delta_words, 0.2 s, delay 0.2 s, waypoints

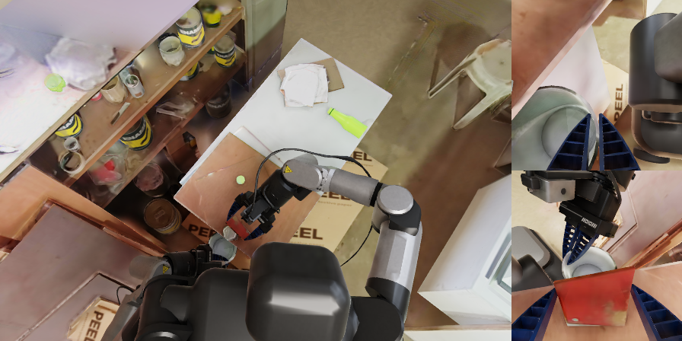R -46 1098 159, -62 61 -49, -68 -10 73, 77. L -99 1205 57, 67 73 10, 2 13 -99, 8. Camera 1185, 1 95 30, 100 -1 0

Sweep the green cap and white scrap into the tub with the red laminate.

R left 34 down 1 near 31 tipnear 1 tipleft 2 close 17 L right 0 tipaway 0 close 8
